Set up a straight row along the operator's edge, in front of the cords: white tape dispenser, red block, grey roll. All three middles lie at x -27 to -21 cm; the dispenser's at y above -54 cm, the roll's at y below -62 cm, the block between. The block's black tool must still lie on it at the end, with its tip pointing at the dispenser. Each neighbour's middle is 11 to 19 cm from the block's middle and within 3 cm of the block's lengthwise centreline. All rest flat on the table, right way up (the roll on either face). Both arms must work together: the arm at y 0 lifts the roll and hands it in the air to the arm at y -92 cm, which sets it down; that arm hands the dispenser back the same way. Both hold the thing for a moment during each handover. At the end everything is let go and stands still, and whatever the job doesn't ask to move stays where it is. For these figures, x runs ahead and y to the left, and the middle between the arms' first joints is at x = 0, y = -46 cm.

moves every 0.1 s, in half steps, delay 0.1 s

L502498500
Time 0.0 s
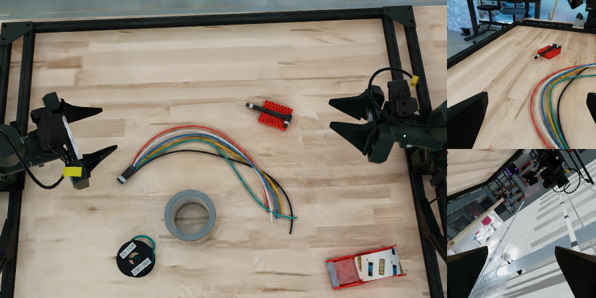C573 R549692324402500522483439423080 L444708322587527541542500409080

L504492498502502502500
L510484497502504504500
L516476497504506508500
L522472495503508510500
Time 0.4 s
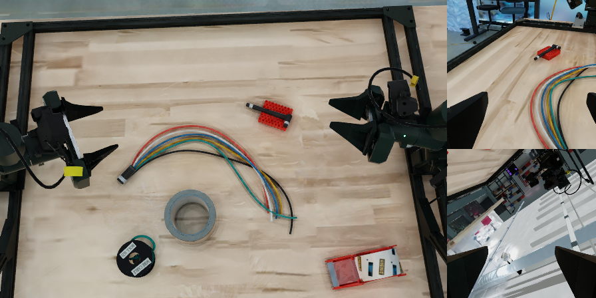C573 R549692324402500522483439423080 L445706322587528540541502409080

L530466494503512512500
L538462494503512514500
L546462494505514516500
L554462495505516516500
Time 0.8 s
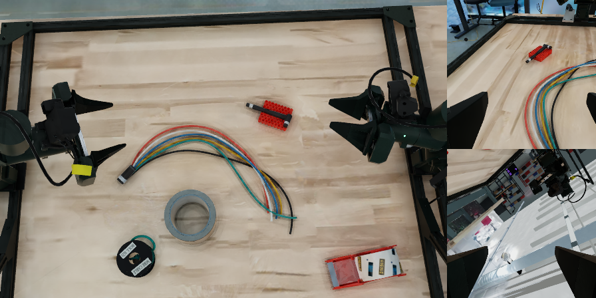C573 R549692324402500522483439423080 L451700321587536534534508406080

L562464497505516518500
L572464498503518518500
L580472502503520518500
L588476507503520516500
